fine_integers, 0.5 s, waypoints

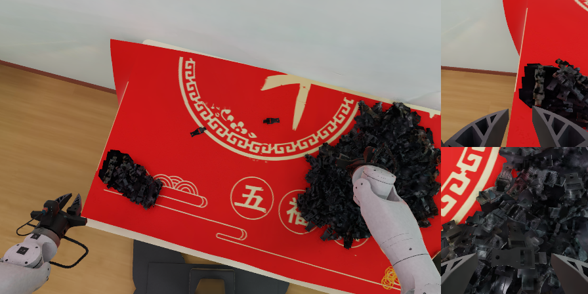R 481 -459 87, 44 -15 -89, -32 -95 1, 67. L 342 395 171, 71 -7 -71, -9 -100 0, 31. Camera 251 -34 1255, 23 1 -97, 3 -100 0
48115,-45853,8705,29325,-4833,7175,6717,34211,39532,17095,28628,-1303,11892,3130

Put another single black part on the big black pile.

52371,-26181,9383,30625,778,7666,7502,34202,39506,17091,28614,-1333,11875,3051
